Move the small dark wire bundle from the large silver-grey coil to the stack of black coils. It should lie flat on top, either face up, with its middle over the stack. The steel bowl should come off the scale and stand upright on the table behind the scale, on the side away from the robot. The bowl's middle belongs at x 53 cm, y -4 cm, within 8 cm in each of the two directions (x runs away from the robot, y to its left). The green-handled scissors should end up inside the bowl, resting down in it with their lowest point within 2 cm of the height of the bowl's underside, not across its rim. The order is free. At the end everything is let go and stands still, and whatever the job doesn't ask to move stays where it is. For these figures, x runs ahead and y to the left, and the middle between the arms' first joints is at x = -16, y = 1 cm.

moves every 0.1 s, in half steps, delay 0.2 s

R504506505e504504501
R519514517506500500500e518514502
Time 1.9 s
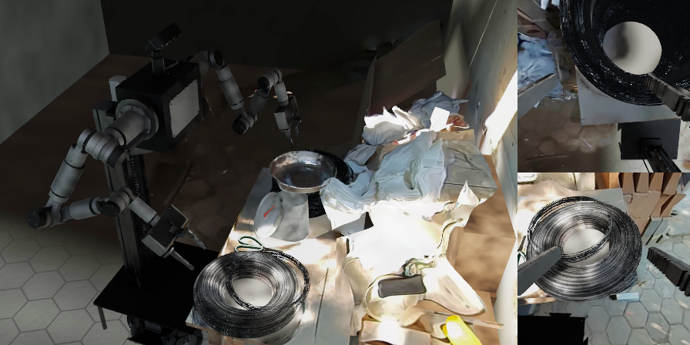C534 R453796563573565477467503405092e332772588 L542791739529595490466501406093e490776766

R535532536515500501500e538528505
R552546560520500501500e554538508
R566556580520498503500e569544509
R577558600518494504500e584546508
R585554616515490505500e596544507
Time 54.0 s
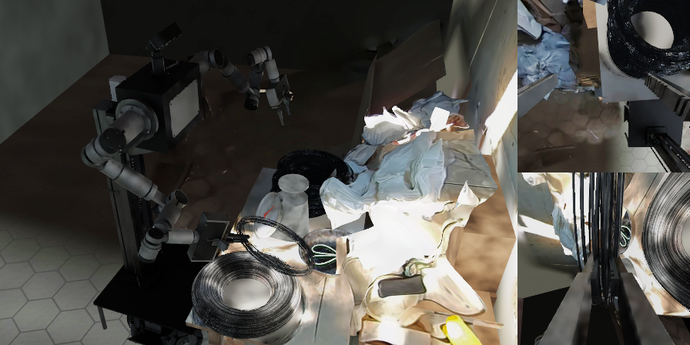C534 R492778570584538538464592486008e431768606 L532776764528595491466501406092e495760804

R475364560e543458501
R467374567499502496492e543454501
R464396564499504496492e537456503
R469426554499504496492e529464502
R478458534e516478503
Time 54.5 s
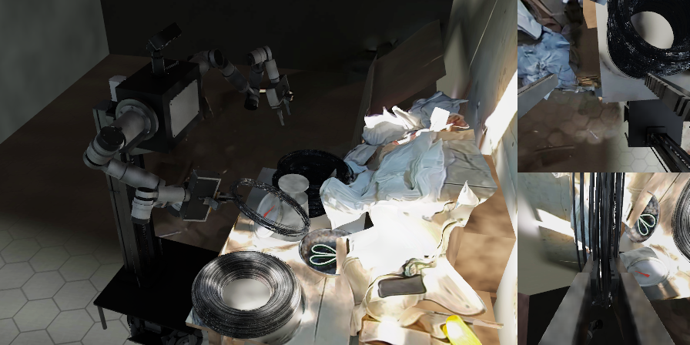C534 R486746585585536537466593487009e441760605 L532776764528595491466501406092e495760804

R491484512e507492502
hold
hold
hold
hold
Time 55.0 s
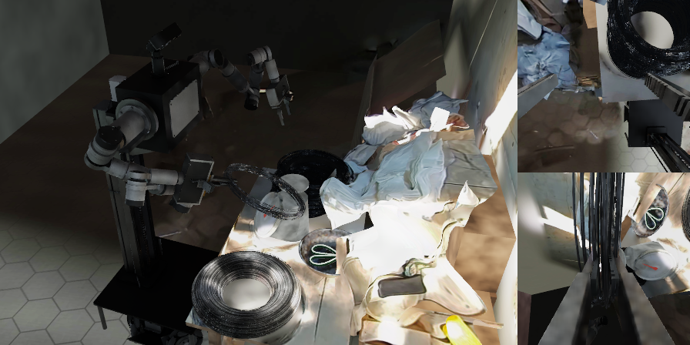C534 R482738591586535537467594487009e444755605 L532776764528595491466501406092e495760804

R504500499e498502505
R513496500e498502505
R523490500499502498492e496504508
R534484500497500497492e493506509
R544482505e492508507
R555478512497498497492e491510510
R565474521496496495492e490512512
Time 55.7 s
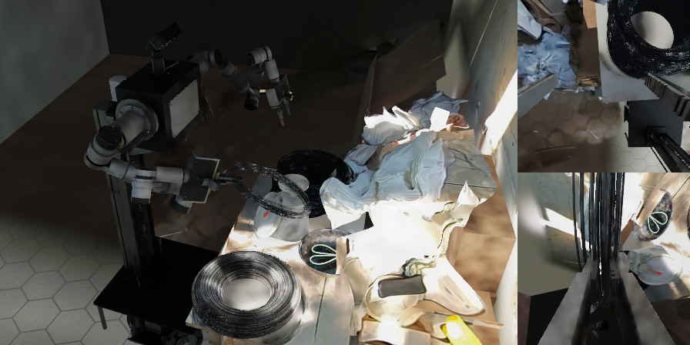C534 R488736591587534535468594486009e443756607 L532776764528595491466501406092e495760804

R576472532498494494492e488512513
R581472547499494496492e486514514
R585474563499494496492e486516514
R588478579499494496492e482516515
R588488596499492498492e482518515
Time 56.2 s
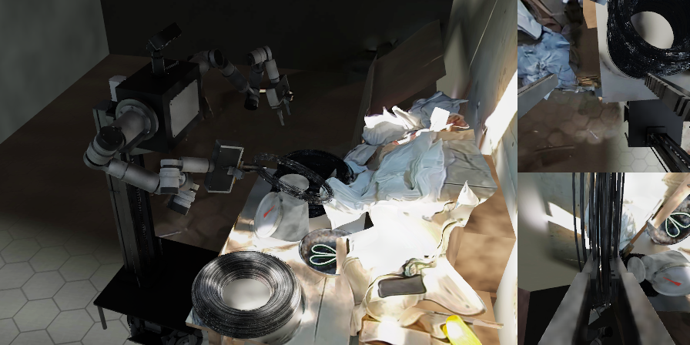C534 R506730597587533538472594484009e441759610 L532776764528595491466501406092e495760804

R584496612502492499492e482518515
R578508627502492499492e480520514
R569520637502492499492e478520515
R558532643503490501492e479518512
R549544646503490501492e480518509
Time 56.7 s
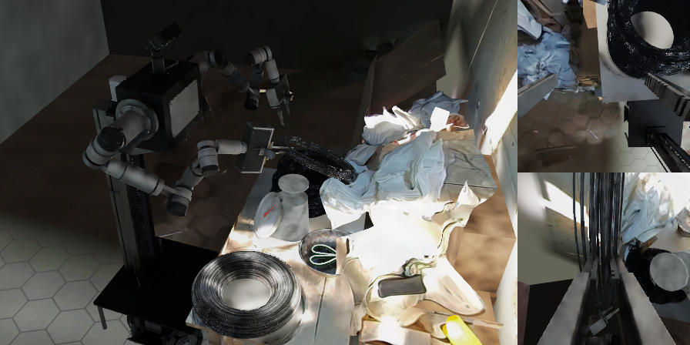C534 R530729628584531544474595482009e435764614 L532776764528595491466501406092e495760804

R536554645501492502492e478518510
R524564640501494502492e480516509
R514568631503494501492e479516508
R505570618503494501492e481514507
R498570605501494502492e485512505
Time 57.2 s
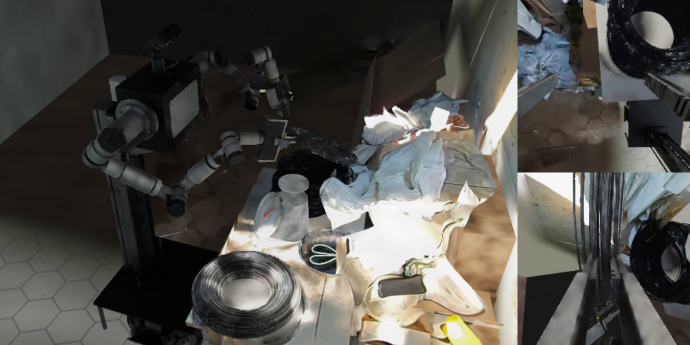C534 R540743666580532551474595481009e430769616 L532776764528595491466501406092e495760804

R493566592501494502492e487510505
R489556574e489508504
R489546557501498502492e491506503
R491534539e494504502
R496518523500498500492e496502501
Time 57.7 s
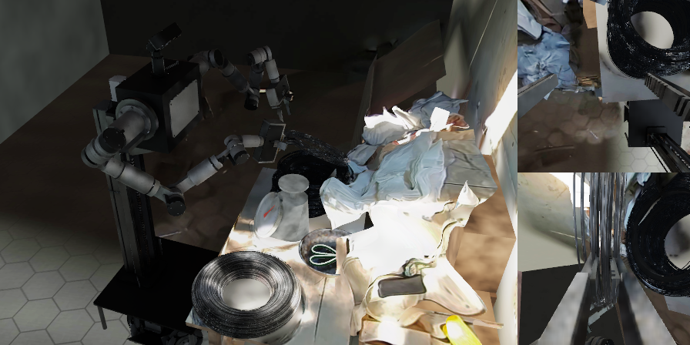C534 R538760690577533554473595481009e426771617 L532776764528595491466501406092e495760804

R501504508e498502501
hold
hold
hold
hold
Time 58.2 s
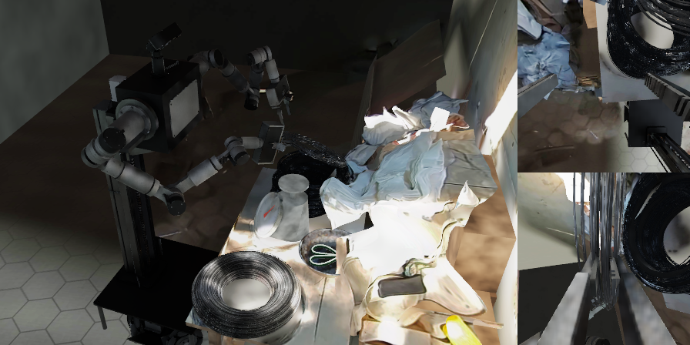C534 R538764695576533555473594480009e425772618 L532776764528595491466501406092e495760804

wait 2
R499510504498502501492
R501522508497506503492
R500526511498506505492
R500526513498506505492
R502526510498506505492
R500526511498506505491
R500526511498506505491
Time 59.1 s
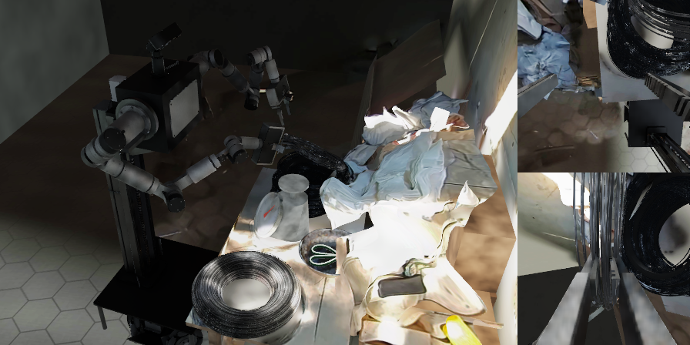C534 R538768697578536551470593480009e424771622 L532776764528595491466501406092e495760804

R496528508496504506491e504496501
R494530502495504508491e507498495
R495530498495504508492
R493532498495504508492
R492530501495502508493
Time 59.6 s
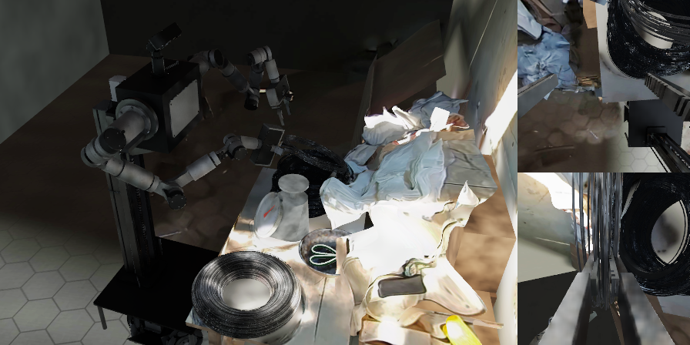C534 R537775698578542546464591479008e423770624 L532776764528595491466501406092e495760804

R492532501495502508493
R494528500496504508493
R493528498495504508493
R490532497495502508493e511498490
R490534497495502510492e514498486
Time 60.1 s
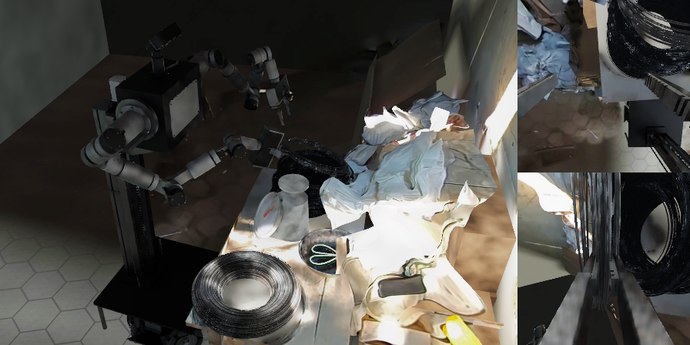C534 R536780699577548542458588477008e423770627 L532776764528595491466501406092e495760804

R492534495493502511492
R492532496493502511492
R492532496495502510491
R492524496496502506491
R494524496496502506490
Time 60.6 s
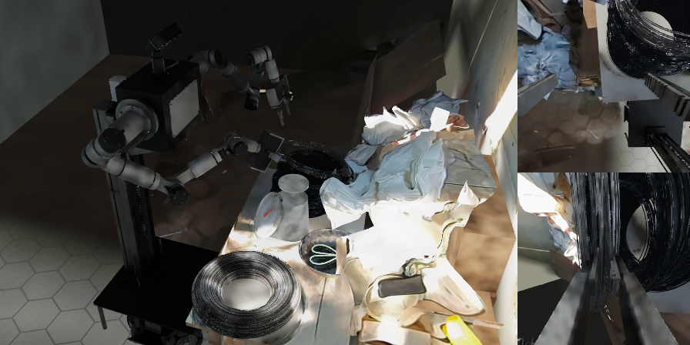C534 R534788698573556539451583474010e425768626 L532776764528595491466501406092e495760804

R494530496495502510490e516494490
R492532496495500510490e519494489
R492530496495500508490
R492534495495502510490
R494522496496502508490
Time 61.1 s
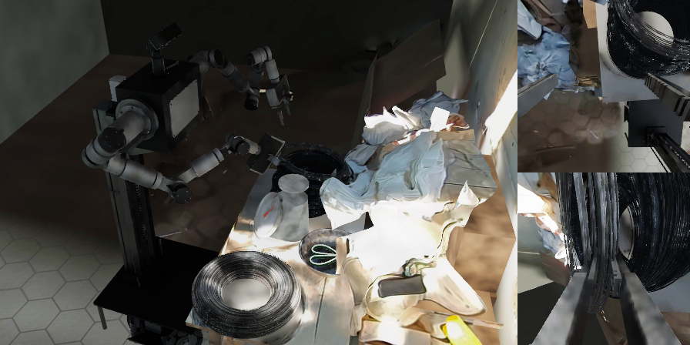C534 R533794698570562536446579471011e427767626 L532776764528595491466501406092e495760804

R497520499
R499524498
R501514497501502502514e510500486
R502502499e516494486
R506496500498500501509
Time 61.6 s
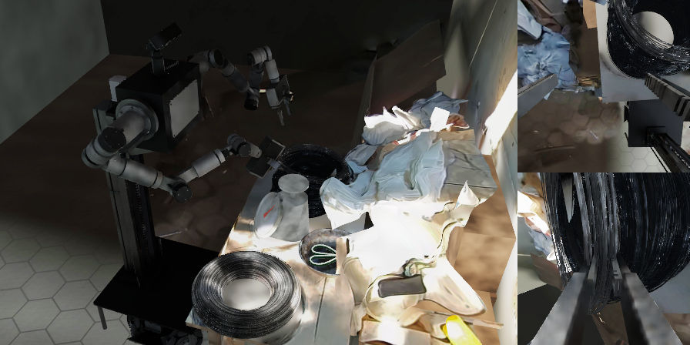C534 R532799698568565534442576470014e427767626 L532776764528595491466501406092e495760804

R507494502
R492494495500500500506
R479496489500500500505
R476500487
R478500487
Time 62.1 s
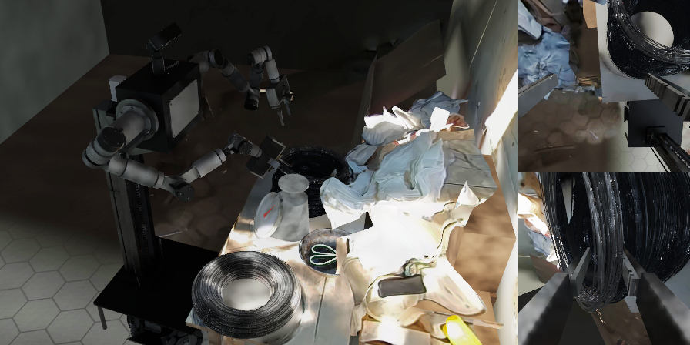C534 R531798697567566534442576470030e429766624 L532776764528595491466501406092e495760804

R483500489e500510483
R488494491e507502485
R493482492
R491476493
R491476493
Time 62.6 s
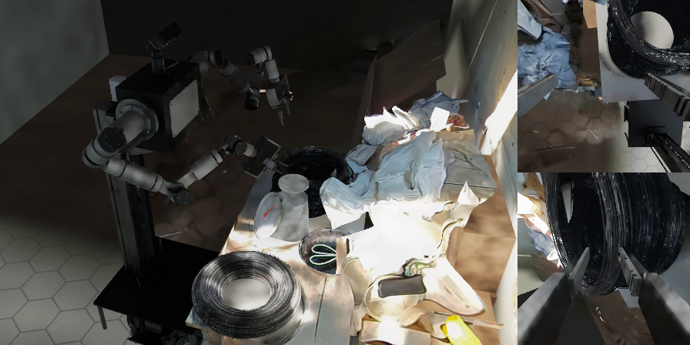C534 R527796695568565534442576470031e428769621 L532776764528595491466501406092e495760804

R491478493
R491478493
R492482495
R495494498
R499502498e508498493
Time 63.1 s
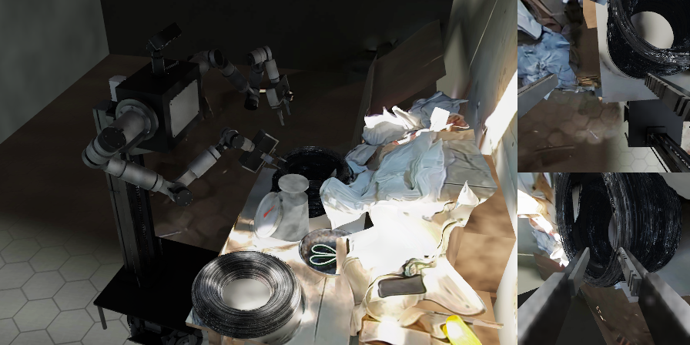C534 R525789694568565534442576470031e428769621 L532776764528595491466501406092e495760804

Re507498491
R499502496
R499504496
R499504498
hold
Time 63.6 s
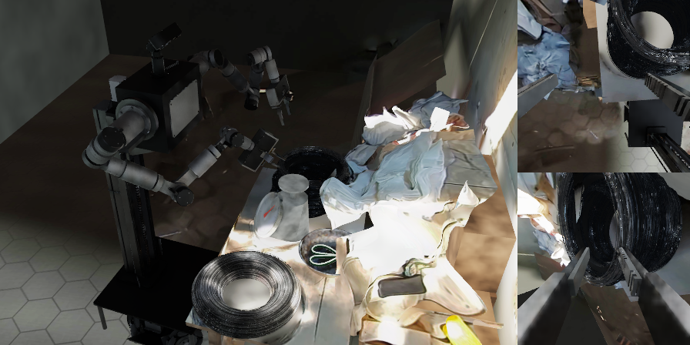C534 R525788694568565534442576470031e429768620 L532776764528595491466501406092e495760804

R493494498502498499500e495504498
R480478497505492496500e482518492
R464460490508486493500e465530487
R455448476511482490500e452538486
R451446465510484486500e447538483
R457454463506490487500e452532486
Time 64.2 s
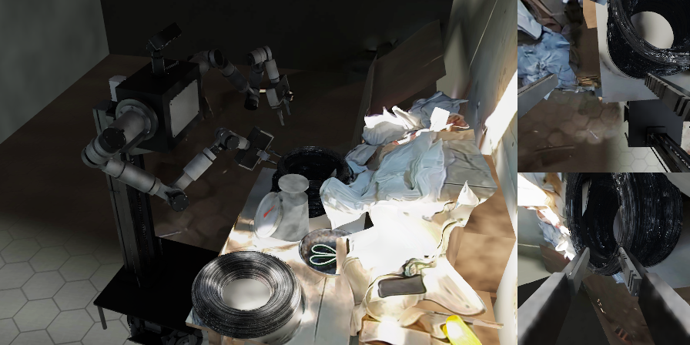C534 R519782693567561542448579469031e425772618 L532776764528595491466501406092e495760804

R473472474504494492500e469518492
R490490489e488508496
hold
hold
hold
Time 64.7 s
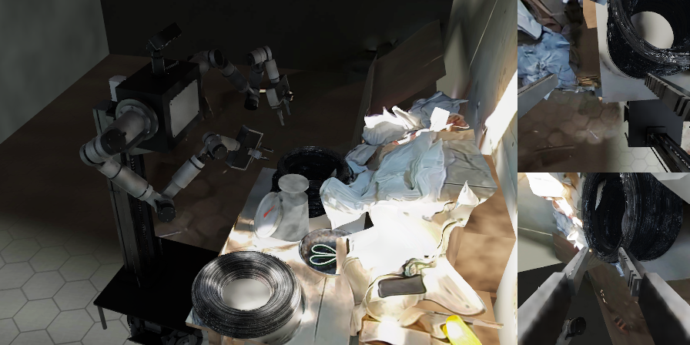C534 R512773686569553550457585469031e416778616 L532776764528595491466501406092e495760804

hold
hold
hold
hold
hold
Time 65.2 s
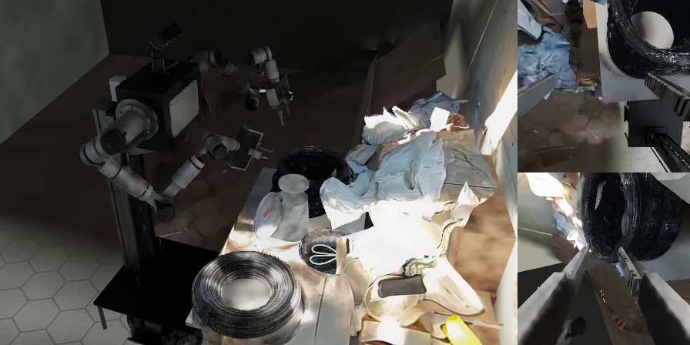C534 R512773686569553550457585469031e416778616 L532776764528595491466501406092e495760804

hold
hold
hold
hold
hold
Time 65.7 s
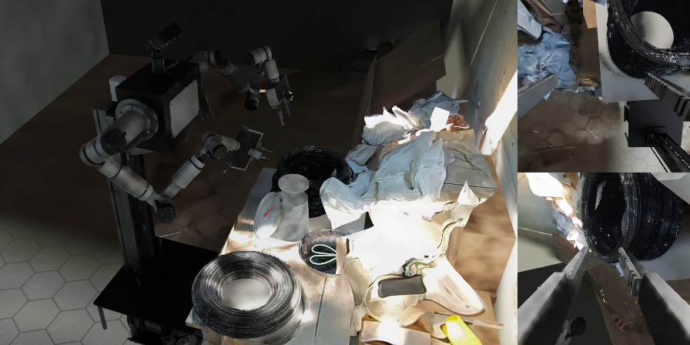C534 R512773686568553550457585469031e416778616 L532776764528595491466501406092e495760804

hold
hold
hold
hold
hold
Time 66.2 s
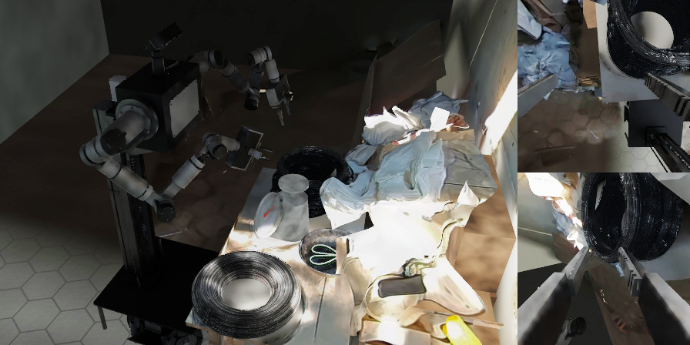C534 R512773686568553550457585469031e416778616 L532776764528595491466501406092e495760804

done
